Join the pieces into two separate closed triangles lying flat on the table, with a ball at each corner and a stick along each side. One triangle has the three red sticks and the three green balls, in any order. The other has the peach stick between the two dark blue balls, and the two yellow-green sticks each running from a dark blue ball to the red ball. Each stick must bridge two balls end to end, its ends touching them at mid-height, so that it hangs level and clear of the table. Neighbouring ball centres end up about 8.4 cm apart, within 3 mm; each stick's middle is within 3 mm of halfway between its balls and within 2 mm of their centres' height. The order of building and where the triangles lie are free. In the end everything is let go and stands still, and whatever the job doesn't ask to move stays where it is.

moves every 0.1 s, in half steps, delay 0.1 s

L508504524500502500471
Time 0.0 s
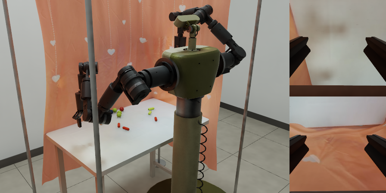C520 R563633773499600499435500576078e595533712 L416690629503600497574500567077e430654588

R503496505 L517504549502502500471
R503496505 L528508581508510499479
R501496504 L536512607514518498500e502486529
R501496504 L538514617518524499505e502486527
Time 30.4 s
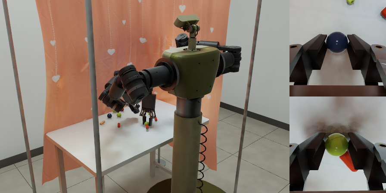C520 R504715690495598484587497451033e566595727 L485706723533587537576499435031e447640621

L516548502498508498500
L506536503
L502524500
L500512500
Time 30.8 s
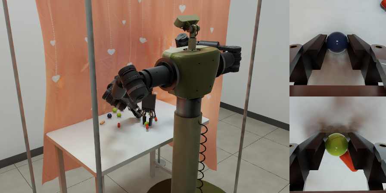C520 R504715690495598484587497451033e566595727 L488714723537587534571497430031e451640624

hold
hold
hold
L502502500500500500514
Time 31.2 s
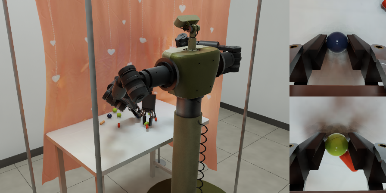C520 R504715690495598484587497451033e566595727 L489714724537586534571497430031e451640624

L500502500500500500513
L500502498498500500510
hold
hold
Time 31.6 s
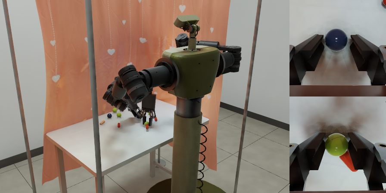C520 R504715690495598484587497451033e566595727 L489715723537587533571496430041e451640624

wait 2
L489478492500494500500
L480458485500490502500
L459446492503464509500
L436440498504438513500
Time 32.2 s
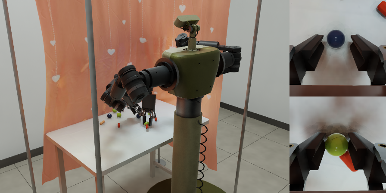C520 R504715690495598484587497451033e566595727 L486708722533587537578497437041e449642622

L428458519512430514500e516550472
L426482535516428513500e549560485
L427498539523428506500
L433504540530430503500
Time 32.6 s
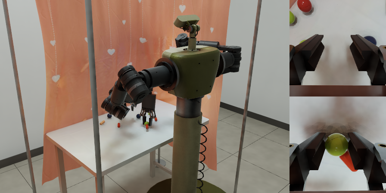C520 R504715690495598484587497451033e566595727 L470701727501584555599507488041e451651616

L429510542534434501500
L428514544536440500500
L435518539529460498500
L442518534520476499500
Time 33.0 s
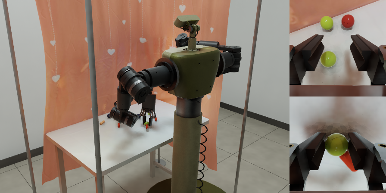C520 R504715690495598484587497451033e566595727 L455704736472569567593503535041e462661612

L460514524508488499500
L475510516
L487506508
L497500504
